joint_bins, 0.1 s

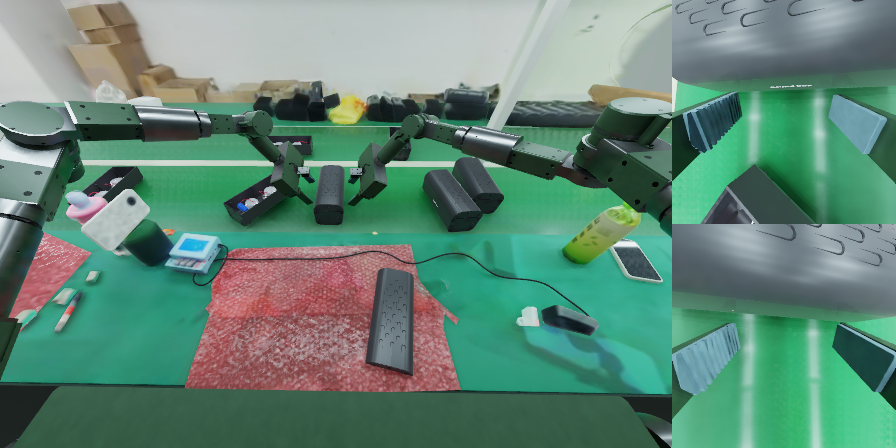R joints 1 85 -8 -45 110 58 -58, 760 -46 55, 22 46 -86, 97 -1 24, 86. L joints -18 79 34 -64 -138 45 61, 766 102 55, 21 -48 -85, -97 1 -24, 86. Torso joints 543. Base. Head 0 46. Camera 139 -1 527, 70 1 -71, 2 -100 -1

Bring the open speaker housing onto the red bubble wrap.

134 127 128 123 128 129 139 255 124 126 126 127 127 132 129 255 128 128 128 128 128 128
